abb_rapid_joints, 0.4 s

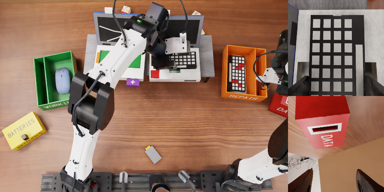R joints -19 100 77 -63 43 -82, 274 -468 162, -18 -65 -74, 89 -43 16, 50. L joints -29 131 117 -57 30 58, 412 -69 126, 0 -58 -82, -100 4 -2, 64. Camera 24 27 902, 31 1 -95, -2 -100 -2
T_ROB_R: MoveAbsJ [-19.2,100.0,77.0,-63.1,42.6,-81.9], vmax, fine, tool0;
T_ROB_R: g_MoveTo 50.2;
T_ROB_L: MoveAbsJ [-29.0,131.4,116.7,-57.5,29.9,58.3], vmax, fine, tool0;
T_ROB_L: g_MoveTo 63.5;

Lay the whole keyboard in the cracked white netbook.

T_ROB_L: MoveAbsJ [-30.0,133.0,119.1,-57.5,29.6,57.2], vmax, fine, tool0;
T_ROB_L: g_MoveTo 23.1;
